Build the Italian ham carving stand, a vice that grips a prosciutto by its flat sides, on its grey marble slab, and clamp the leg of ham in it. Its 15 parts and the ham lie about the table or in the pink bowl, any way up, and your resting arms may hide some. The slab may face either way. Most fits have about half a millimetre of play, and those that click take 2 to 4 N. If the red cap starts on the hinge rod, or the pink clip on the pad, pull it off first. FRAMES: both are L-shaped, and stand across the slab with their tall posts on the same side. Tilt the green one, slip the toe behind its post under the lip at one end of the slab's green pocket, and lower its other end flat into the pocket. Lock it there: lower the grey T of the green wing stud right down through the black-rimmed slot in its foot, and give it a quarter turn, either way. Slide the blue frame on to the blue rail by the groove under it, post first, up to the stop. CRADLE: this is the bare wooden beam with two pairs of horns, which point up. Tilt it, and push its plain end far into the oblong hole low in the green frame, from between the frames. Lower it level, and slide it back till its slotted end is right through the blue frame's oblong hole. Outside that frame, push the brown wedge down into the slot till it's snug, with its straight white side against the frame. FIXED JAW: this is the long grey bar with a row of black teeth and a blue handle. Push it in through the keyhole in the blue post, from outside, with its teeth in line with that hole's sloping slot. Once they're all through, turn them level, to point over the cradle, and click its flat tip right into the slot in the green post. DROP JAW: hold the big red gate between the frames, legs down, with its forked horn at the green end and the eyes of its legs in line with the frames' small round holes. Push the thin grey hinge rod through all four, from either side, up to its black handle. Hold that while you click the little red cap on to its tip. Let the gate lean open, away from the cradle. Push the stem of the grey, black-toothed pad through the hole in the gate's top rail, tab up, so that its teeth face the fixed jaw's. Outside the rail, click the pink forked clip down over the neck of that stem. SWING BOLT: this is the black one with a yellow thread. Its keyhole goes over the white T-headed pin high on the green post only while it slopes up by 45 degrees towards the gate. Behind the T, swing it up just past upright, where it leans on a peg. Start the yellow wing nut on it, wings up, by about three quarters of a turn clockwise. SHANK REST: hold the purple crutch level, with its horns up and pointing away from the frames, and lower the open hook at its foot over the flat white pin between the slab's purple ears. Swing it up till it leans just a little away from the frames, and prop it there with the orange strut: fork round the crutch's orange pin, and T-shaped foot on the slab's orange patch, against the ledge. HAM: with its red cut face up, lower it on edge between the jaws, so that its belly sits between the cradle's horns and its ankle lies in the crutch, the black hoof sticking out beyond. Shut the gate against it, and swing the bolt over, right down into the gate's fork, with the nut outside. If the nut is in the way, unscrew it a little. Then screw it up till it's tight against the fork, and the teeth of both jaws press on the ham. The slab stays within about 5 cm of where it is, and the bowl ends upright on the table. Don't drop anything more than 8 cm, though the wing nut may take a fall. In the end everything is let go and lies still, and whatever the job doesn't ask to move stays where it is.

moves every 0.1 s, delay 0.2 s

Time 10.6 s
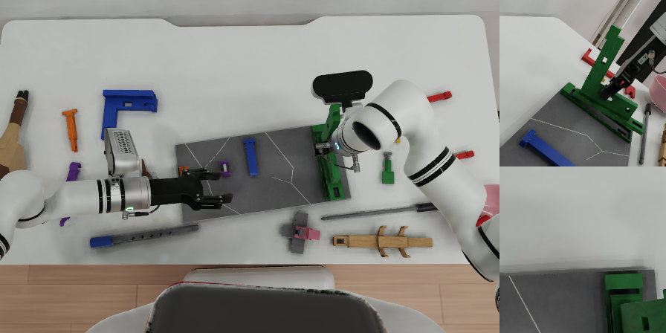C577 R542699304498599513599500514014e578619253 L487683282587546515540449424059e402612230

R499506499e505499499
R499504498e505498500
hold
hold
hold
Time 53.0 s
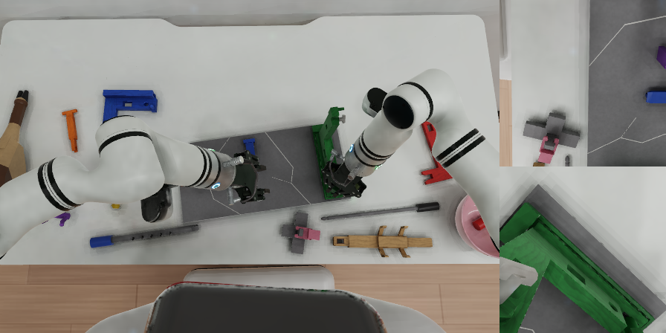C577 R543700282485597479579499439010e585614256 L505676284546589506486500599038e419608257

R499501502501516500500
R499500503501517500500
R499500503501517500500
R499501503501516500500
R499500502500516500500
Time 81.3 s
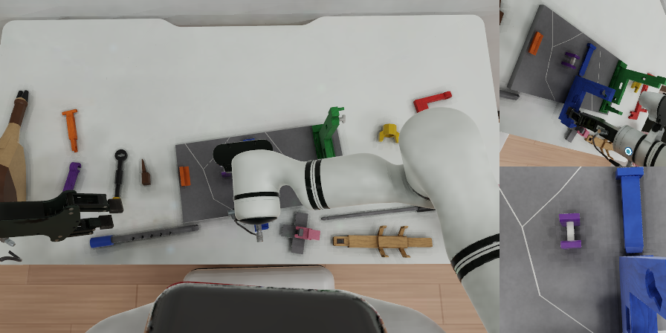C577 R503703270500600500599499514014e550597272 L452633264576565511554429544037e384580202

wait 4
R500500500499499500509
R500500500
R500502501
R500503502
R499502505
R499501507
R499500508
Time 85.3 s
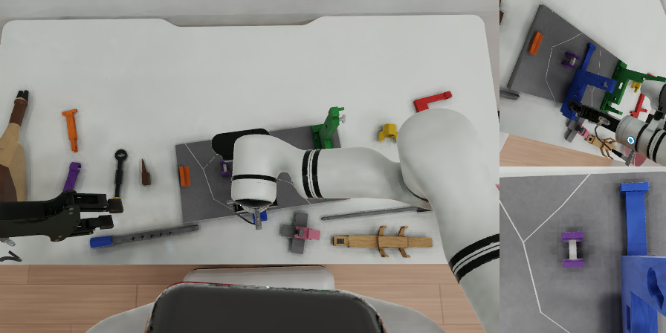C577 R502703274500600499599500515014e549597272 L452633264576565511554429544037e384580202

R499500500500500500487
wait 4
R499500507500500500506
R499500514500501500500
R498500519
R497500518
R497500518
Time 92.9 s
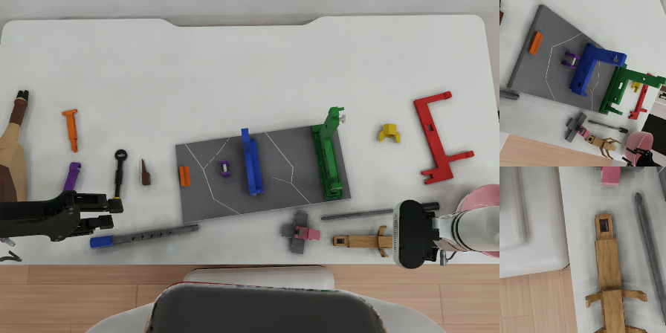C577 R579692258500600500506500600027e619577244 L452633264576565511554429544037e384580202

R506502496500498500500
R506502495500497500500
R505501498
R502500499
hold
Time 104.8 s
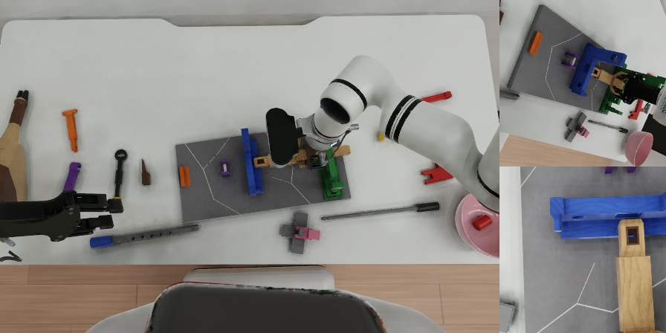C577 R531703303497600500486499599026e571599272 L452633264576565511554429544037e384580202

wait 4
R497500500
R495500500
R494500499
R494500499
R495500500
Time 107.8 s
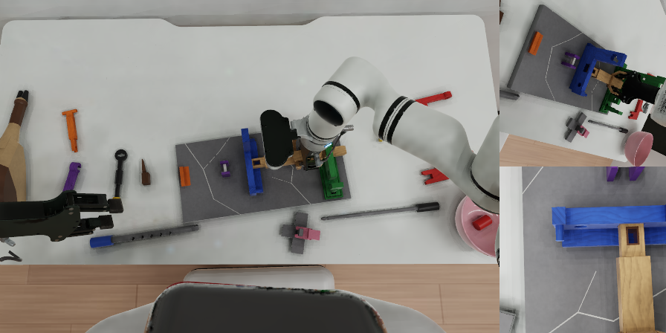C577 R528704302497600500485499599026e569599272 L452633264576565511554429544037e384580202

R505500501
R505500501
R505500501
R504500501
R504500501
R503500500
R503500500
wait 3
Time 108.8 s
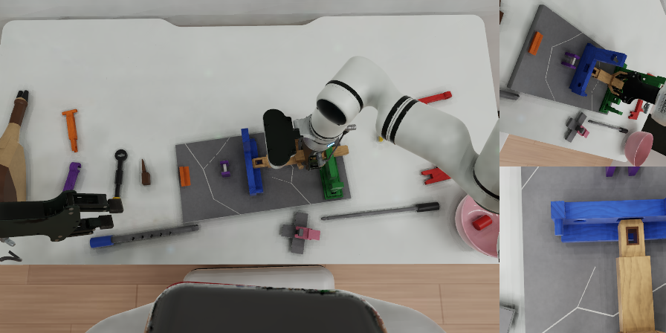C577 R530704303497600500486499599026e570599272 L452633264576565511554429544037e384580202

R497500500
R495500499499500501500
R493500499
R491500499
R491500499
R492499499
R493499499
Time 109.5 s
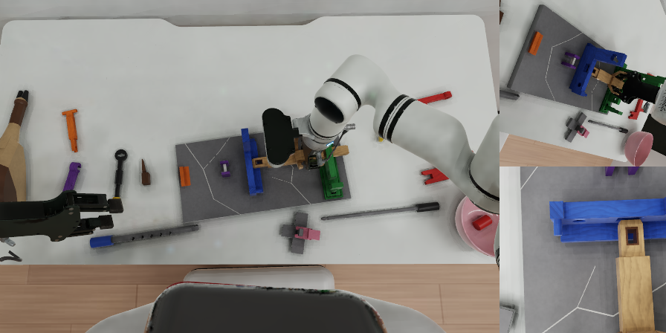C577 R529704303498600499486500599026e569599272 L452633264576565511554429544037e384580202

R494499499
R494499499
R494499499
R494499499
R494499499
R495500499
R495500499
R495499499
R495499499
R495500499
R495500499
R495500499
R495500499
R495499499
R497500500
R500500500500499503500
R501500500500500503500
R503500501500501503500
R503500501
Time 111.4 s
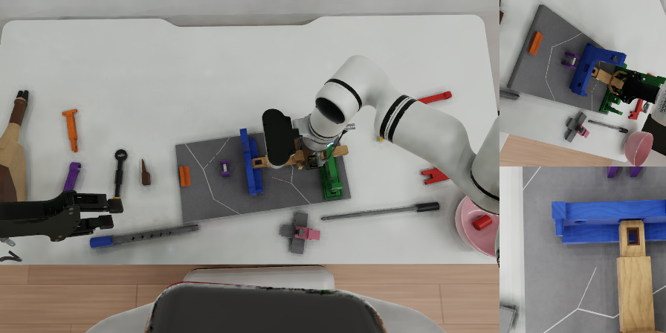C577 R529704302496600500485500599026e570600272 L452633264576565511554429544037e384580202

R502500500
R502500500
R502500500
R503500500
R503500500
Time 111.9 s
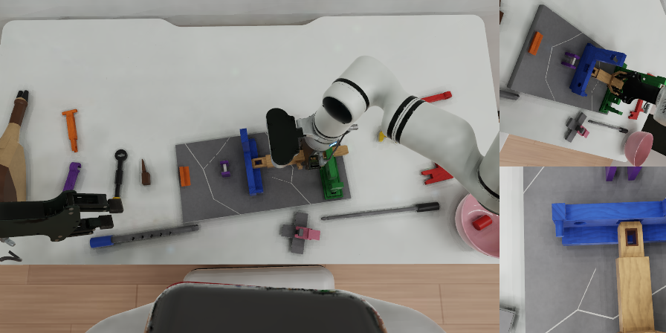C577 R529704302494600500485500599026e572600271 L452633264576565511554429544037e384580202

R502500500
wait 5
R502500500
R502499500500500501500
R500499500
R498500500
R496500499
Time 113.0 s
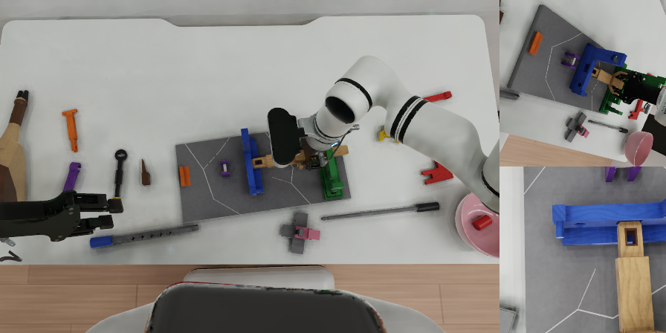C577 R529703302493600500486499599026e572600271 L452633264576565511554429544037e384580202

R494500499
R493500499
R493500499
R495500499
R496500499
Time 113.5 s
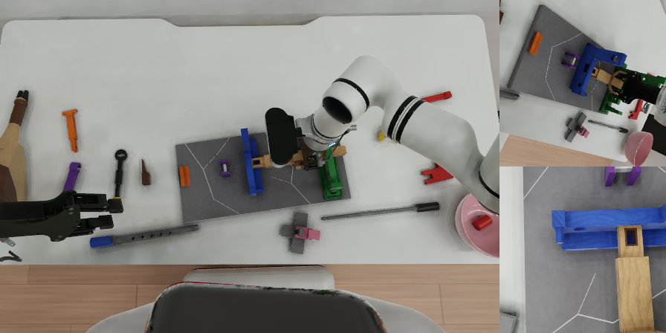C577 R528703302493600499486500599026e572600271 L452633264576565511554429544037e384580202

R496500500
R496500500
R496500499
R496499499
R497500500
R498500500
hold
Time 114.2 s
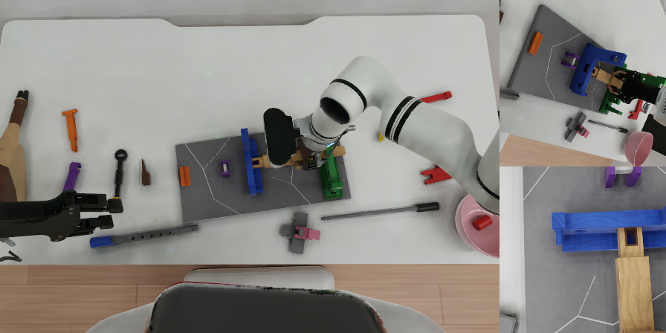C577 R527703302493600500486499599026e571600272 L452633264576565511554429544037e384580202

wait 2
R496500500
R491501499
R492501499
R494501499
R495500500
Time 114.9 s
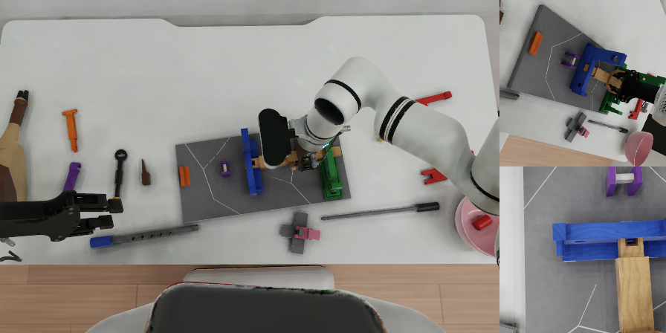C577 R525703302492600499486499599026e569600272 L452633264576565511554429544037e384580202

R493500499
R494501499
R497501500
R497501500
R496500500
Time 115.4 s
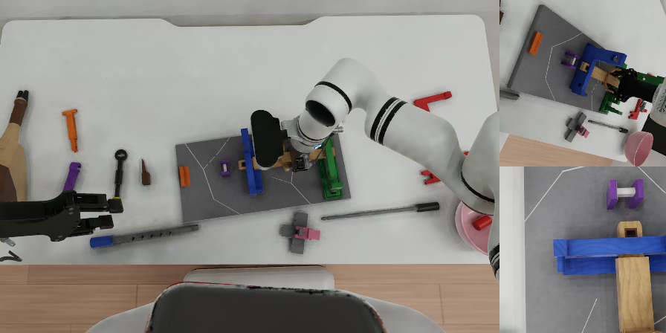C577 R522703301492600499486500599026e567600272 L452633264576565511554429544037e384580202

R495500499
R496500499
R498501500
R498501500
R498500500
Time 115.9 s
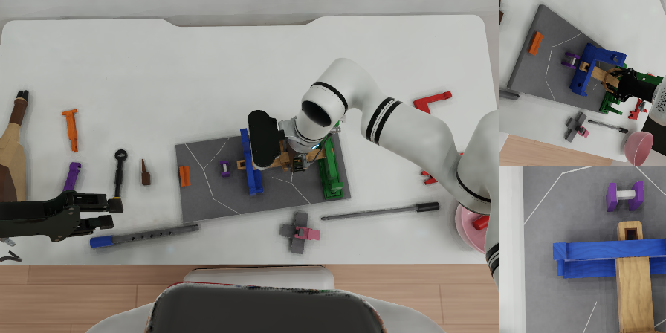C577 R521703301493600499486500599026e566600272 L452633264576565511554429544037e384580202

R498500500
R498501500
R498501500
R498500500
R498500500
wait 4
R498500500500500501514
R498500500500500501514
R500501500500500500510
R503501498
R502501498
R502500499
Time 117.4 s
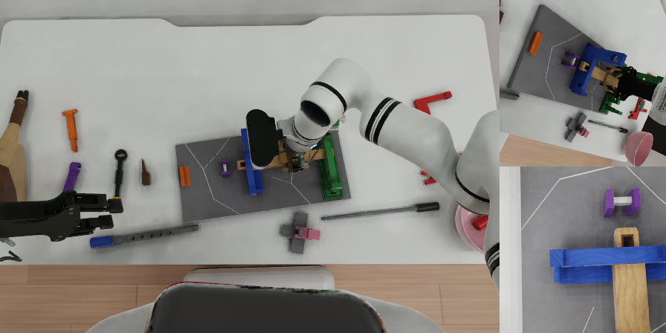C577 R520703302492600500486499599039e566600272 L452633264576565511554429544037e384580202

hold
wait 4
R502485501 L491508505498495500500
R504470501501500502500 L481516511495490501500
R505465503 L476521514494488502500
R508465502503500504500 L477520513494489503500
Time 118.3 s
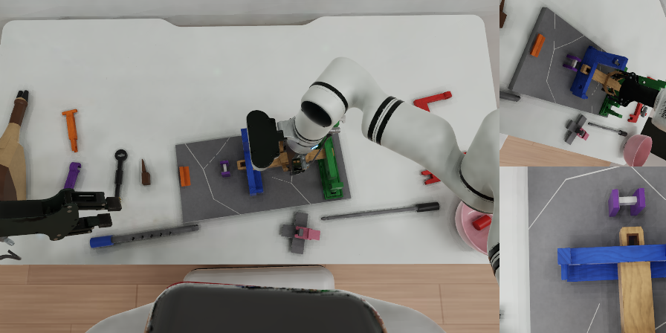C577 R520700301492600499486499599039e568599272 L450635265575565513553430548037e384581201

R509464500504500506500 L477521511493489502500
R511466501504500506500 L478520511494489502500
R513467501505501508500 L479521509493489502500
R514466499507501510500 L479521507492489502500
R515469499507501509500 L480520506493489501500
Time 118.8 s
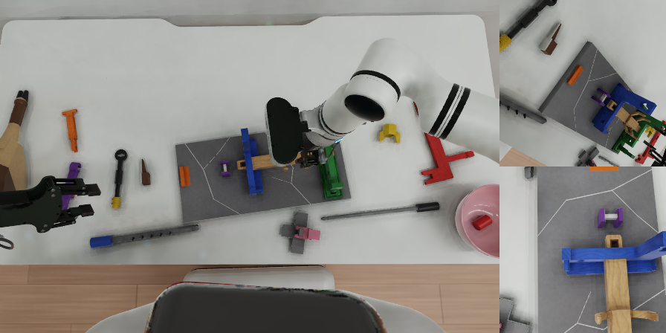C577 R524683301483598505486492599039e584591272 L438646271569570520544438565037e385582202

R517472500507501510500 L479523504492489501500
R518472500508501513500 L477527501490487501500
R516481499506501509500 L483520501493491501500
R516485498506502509500 L485520498493491501500
R514482498508501513500 L483526496490488500500
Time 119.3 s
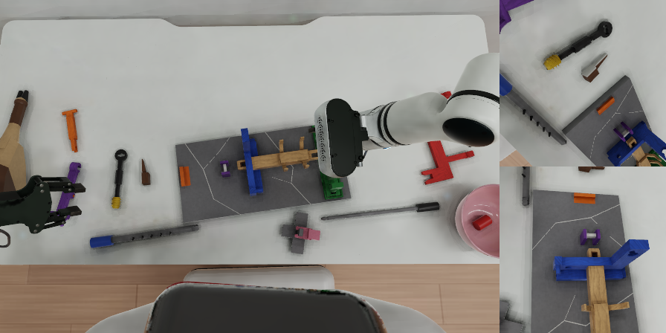C577 R531668300465592517489478597039e606586259 L428657272563574522530450581037e385583203

R515488499505502509500 L486521496492491500500
R516493498505503509500 L488520495492492500500
R515490499508501513500 L486525492489489500500
R516496498505502509500 L489521492492492501500
R516500499504504510500e508513462 L491520491492492500500
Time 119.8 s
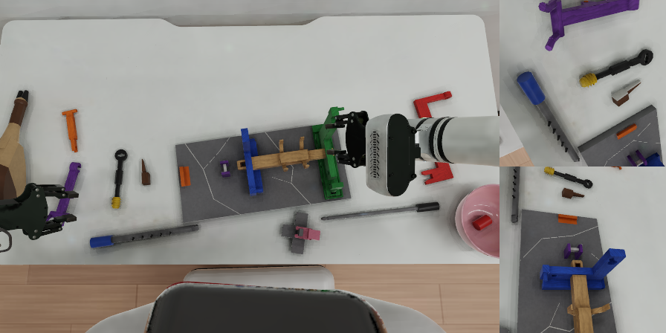C577 R536661299448581527493464593039e618585242 L421668270560578521515464592037e385586204

R515499500508502513500 L490525486489489499500
R514504497503504510500 L492520488491493500500
R511508497502504510500 L495517489492494500500
R510508500506501511500 L496518488491493499500
R513513498504503511500 L496520485491493500500
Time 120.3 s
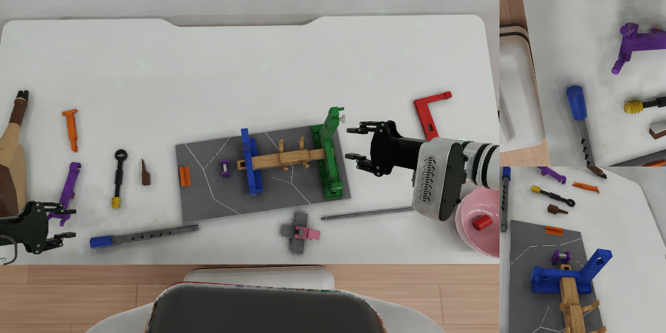C577 R544661298436568536501454589039e621592223 L416678264557581517501479598037e386589205

R506507499501503508500 L498510493495496500500
R504506500501502506500 L499508494496497500500
R505507500503501505500 L499509492495496499500
R506510499502502506500 L499510491495496499500
R504508500502501505500 L499508494496497500500
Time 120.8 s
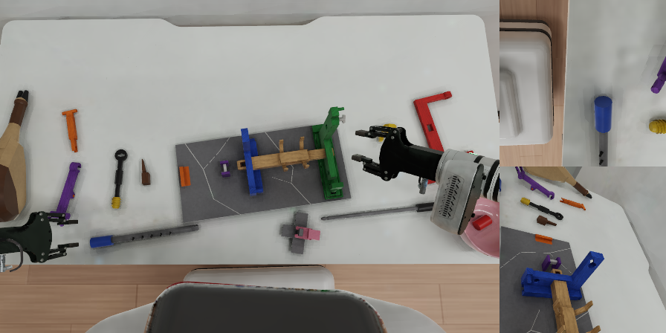C577 R548665298429557541508448585039e617602214 L414685259556582512492491599037e387591206

R503506501501501504500 L500507495497498500500
R503505501501501504500 L499506495497498500500
R503505501502501504500 L499506495497498500500
R503505500502501504500 L499506495497498500500
R502504500501501503500 L500505496
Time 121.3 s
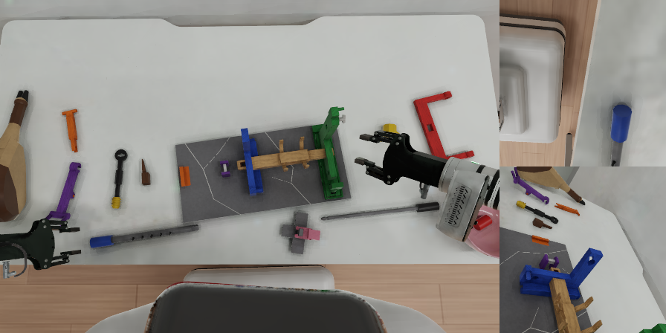C577 R550669298426551544512446583039e613608212 L414689256556582510487497599037e387592206

R501502501 L500503498
hold
R500499502
R500499502
R500499502
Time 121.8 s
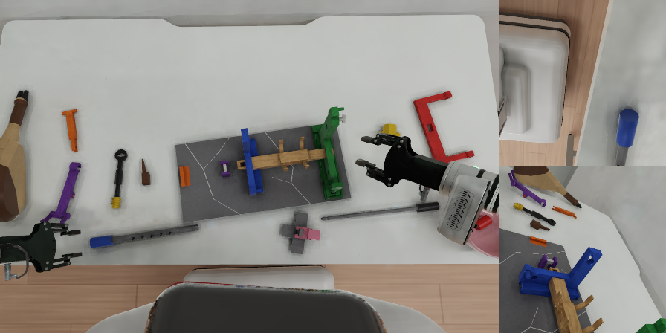C577 R551671297424548545514445583039e611610212 L414690255556582509485499599037e388594207

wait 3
L499512501
L499525502
L502531502
L504529504499500499500
L503518503
L505514503
L506514502
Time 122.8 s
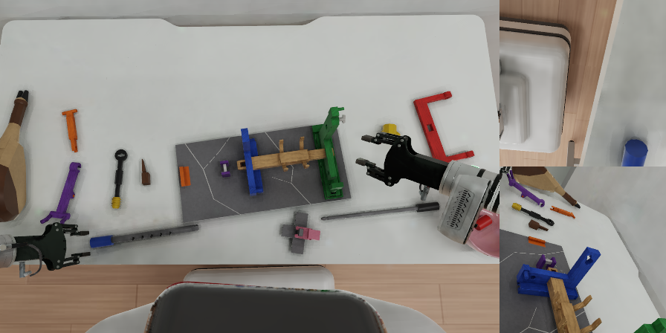C577 R551670298424548545515445582039e611611212 L413702255556583508485500599037e391601213

L506514501
L505511502
L503508501
L504506501
L504506501
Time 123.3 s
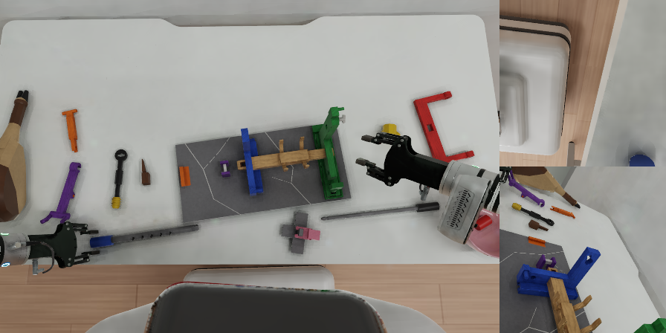C577 R551670298424548545515445582039e611611212 L416708256556582508485501599037e394605217

L503505501
L503505501
L503505501
L503504501
L502502500
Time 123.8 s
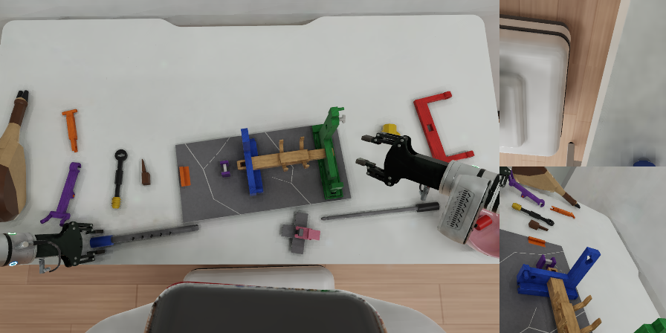C577 R551670298424548545515445582039e611611212 L417711256556582508485501599037e395607218

hold
hold
hold
hold
L500500500500500500464
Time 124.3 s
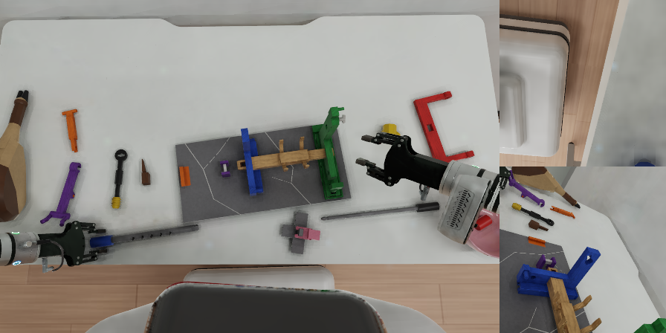C577 R551670298424548545515445582039e611611212 L418711257556582508486500599037e396607218

L500500500500500500464
L500500500500500500477
L500500500500500500480
L500500500500500500480
L500500500500500500480
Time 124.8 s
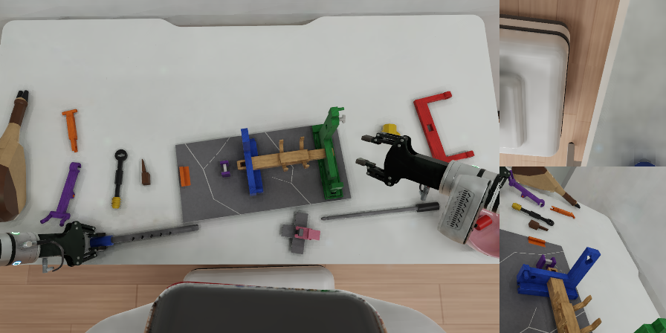C577 R551670298424548545515445582039e611611212 L418711257556582508486500599022e395607218

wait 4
L504480509
L508460518
L508464527
L509480529
L513487532501501500490
L510490523
L509491523
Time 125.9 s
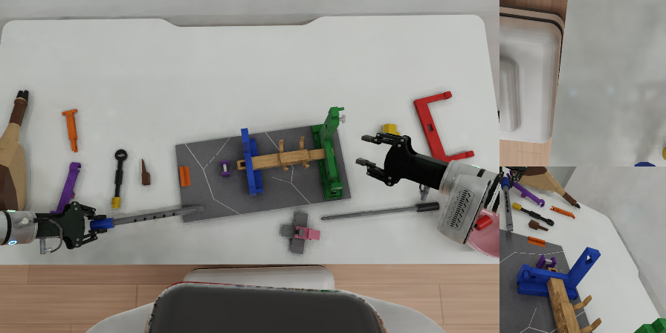C577 R551670298424548545515445582039e611611212 L423699267556582508484501599022e391601218

L511490527
L514486535501501499490
L509491524
L511491523
L514490527
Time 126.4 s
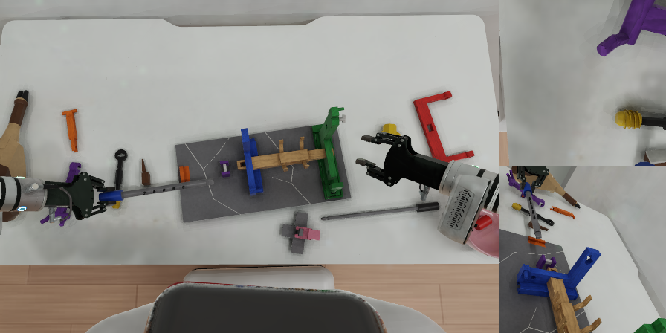C577 R551670298424548545515445582039e611611212 L428694280557582508485500599022e393600228

L515488532
L511491523
L511493517
L512495514
L512495513501501499490
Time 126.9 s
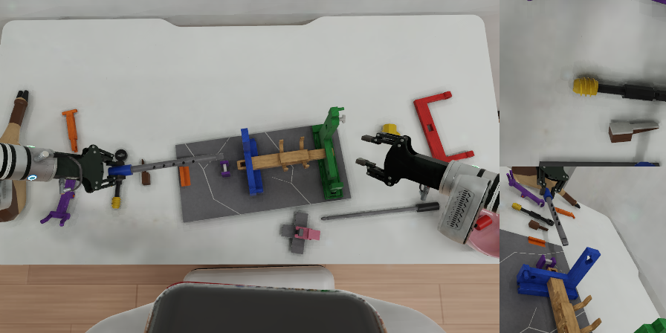C577 R551670298424548545515445582039e611611212 L434690292557582508485500599022e395600237

L510496511
L508497509
L507497507
L505498506
L505498506
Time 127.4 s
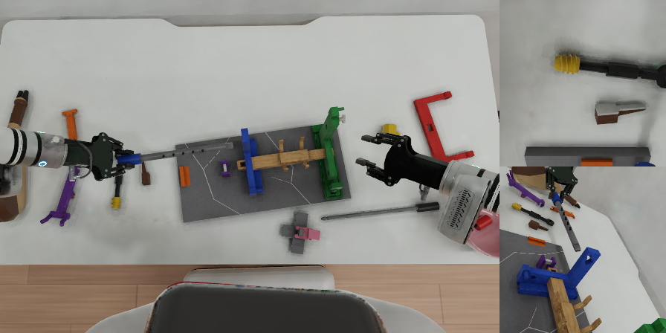C577 R551670298424548545515445582039e611611212 L438688297558581508486500599022e397599242

L505498507
L505498506
L503499504
L501499502
hold
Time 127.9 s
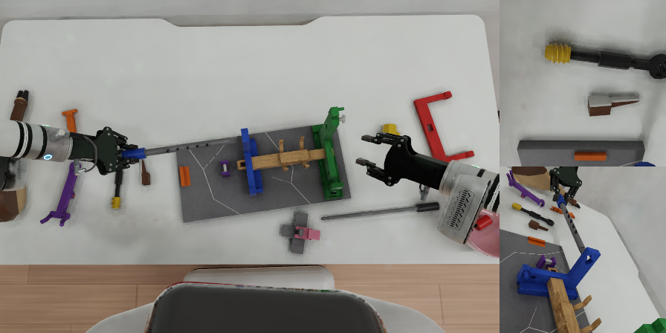C577 R551670298424548545515445582039e611611212 L441687299558581508486500599022e399599244

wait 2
L504500501
L508500501
L511500501
L510500501
L506500500
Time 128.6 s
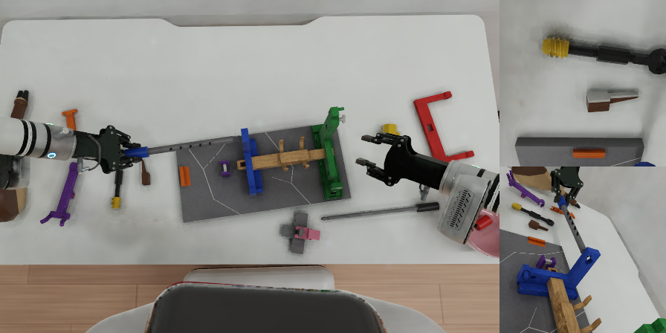C577 R551670298424548545515445582039e611611212 L442687300558581508486500599022e399599244

L505500501
L507500501
L508499501
L510498501
L512498502
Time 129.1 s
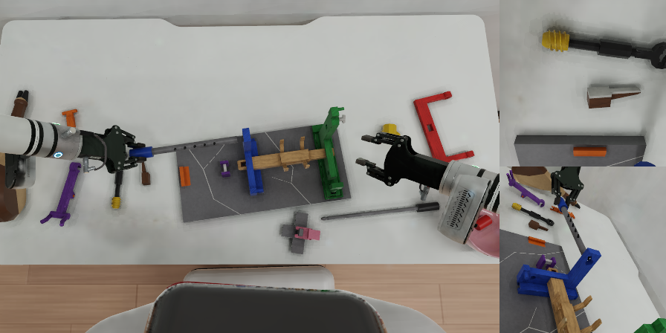C577 R551670298424548545515445582039e611611212 L444688300557582508486500599022e399600244

L513497502
L507498502
L504498501
L503499501
L502499501
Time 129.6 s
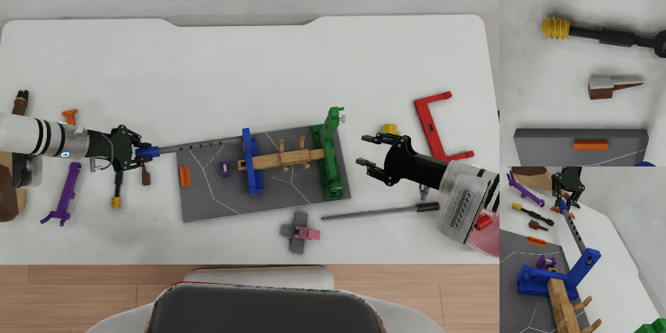C577 R551670298424548545515445582039e611611212 L447688300557582508486500599022e399600244

L502499501
L502499501
L502499501
L502499501
L501499501
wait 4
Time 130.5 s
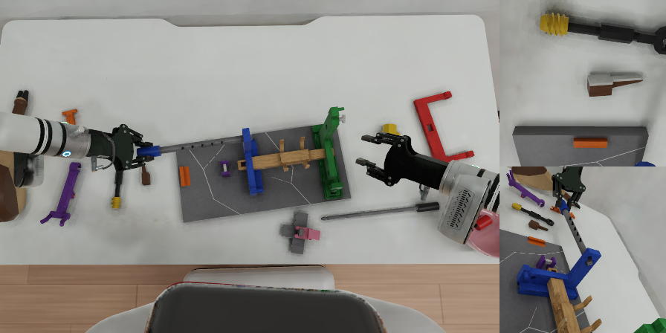C577 R551670298424548545515445582039e611611212 L448688301558581508486500599022e400600244

L507500502499500500506
L515500503
L519500504
L516501503
L512501502
L508501501
L506501501
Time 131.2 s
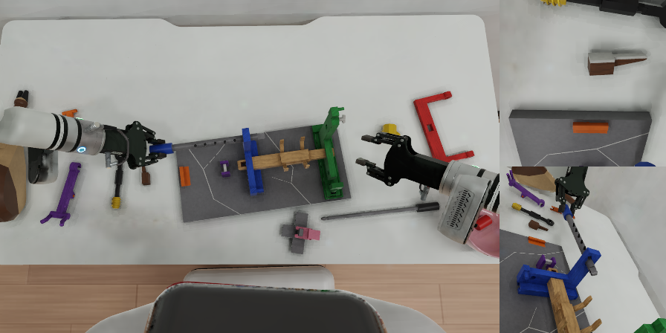C577 R551670298424548545515445582039e611611212 L455687302558581507486501599022e401601246

L506501501
L507502501
L504502500
L504501500
L505501501
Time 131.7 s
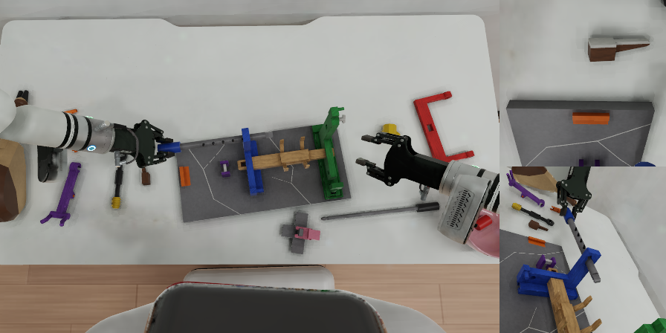C577 R551670298424548545515445582039e611611212 L459687302558581507486501599022e402601247

L503501501
hold
L499502500
L499502500
L499502500
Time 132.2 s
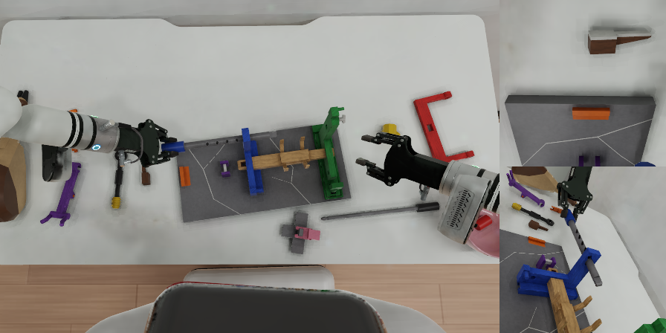C577 R551670298424548545515445582039e611611212 L460687303558581507486501599022e403601247

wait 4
L507500500
L516499501500499499500
L521499502
L522499503
L522499503
L522498503
L521498503
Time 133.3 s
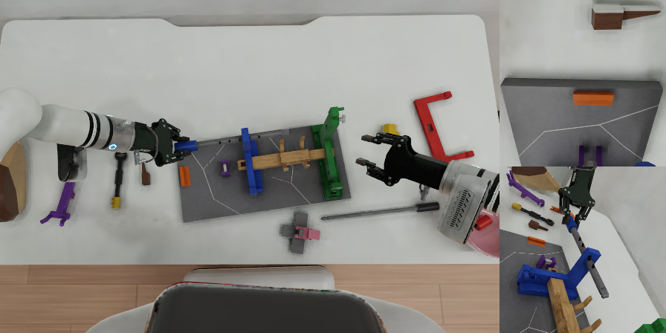C577 R551670298424548545515445582039e611611212 L468688304558581508485501599022e405603249

L521499503
L521499503
L519499503
L513499502
L511499502
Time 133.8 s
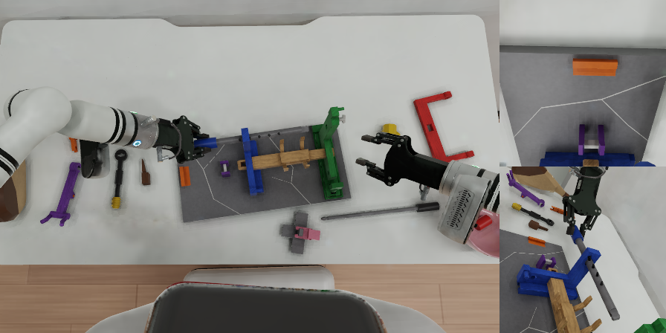C577 R551670298424548545515445582039e611611212 L478688305558581508485501599022e408603252

L510499502
L510499502
L508499501
L507499501
L505499501508500501500
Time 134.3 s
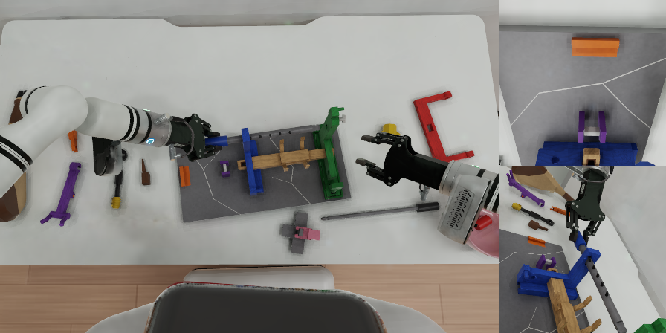C577 R551670298424548545515445582039e611611212 L482688306558581508485501599022e410604253

L503499501515500502500
L499499501518500502500
L497500500519500502500
L497500500519500502500
L497500500518500503500
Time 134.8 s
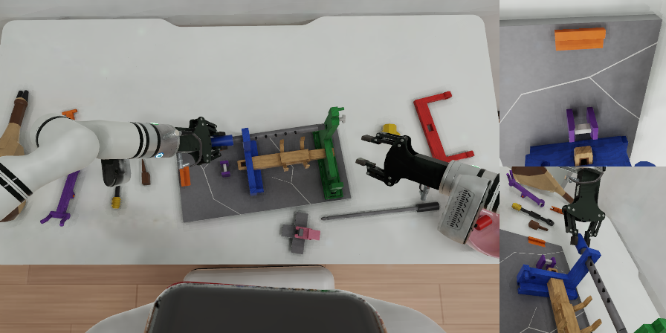C577 R551670298424548545515445582039e611611212 L485687306556579524486481597022e406606246

L498500500518500503500
L499500500518500502500
L499500500518500502500
L499500500518499502500
L499500500518499502500
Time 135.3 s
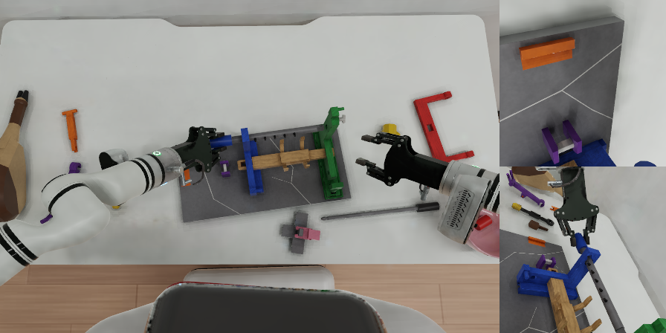C577 R551670298424548545515445582039e611611212 L484687306553570548488450586022e405614230

L499500500517499502500
L499500500517499501500
L499500500518499501500
L499500500518498501500e524510471
L500500500517498501500
